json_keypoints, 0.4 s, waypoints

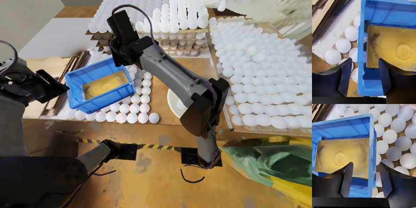R 438 210 237, 63 60 -50, 54 -80 -26, 54. L 260 487 215, 70 41 -59, 56 -82 9, 54. Camera 56 6 564, 40 4 -91, 6 -100 -2
{"right": {"points": [362.1, 138.5, 296.9, 417.7, 239.4, 247.0, 458.0, 180.5, 227.5]}, "left": {"points": [176.3, 438.5, 285.9, 280.6, 456.8, 218.5, 239.2, 518.0, 211.8]}}

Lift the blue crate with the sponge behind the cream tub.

{"right": {"points": [366.5, 143.8, 273.4, 425.5, 239.6, 217.2, 463.1, 176.8, 199.9]}, "left": {"points": [182.0, 449.5, 284.2, 289.4, 464.3, 220.7, 250.7, 527.7, 213.8]}}
